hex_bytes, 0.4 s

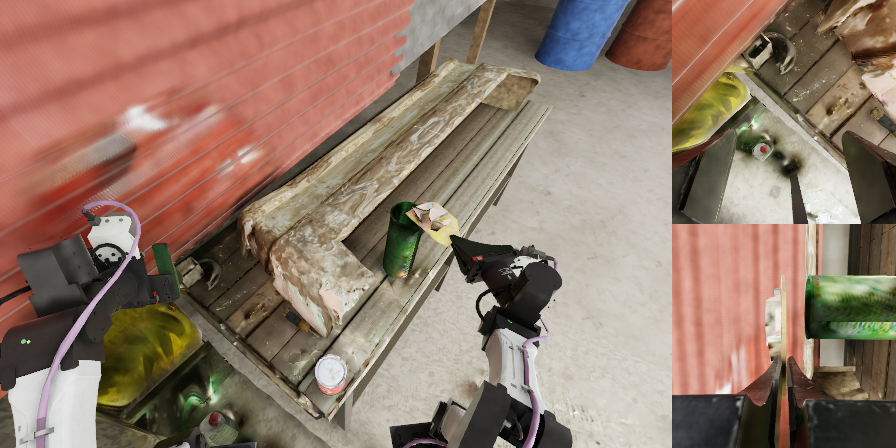R 255 560 432, -23 3 97, -2 100 -3, 4. L -355 515 316, -8 55 83, 100 1 9, 87. Camera 823, -2 76 65, 100 2 0

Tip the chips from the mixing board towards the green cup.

80880E8037FD7F9802FFF800800800800800800000
